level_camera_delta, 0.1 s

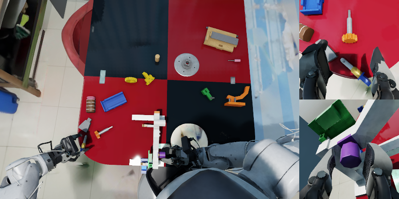R 54 888 -53, -100 0 3, 3 58 81, 42. L -302 874 1, 62 64 46, 47 17 -87, 59. Camera 994, 0 97 22, 100 0 0

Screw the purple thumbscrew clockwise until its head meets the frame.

R500500501544500498501 L500500500500500500501
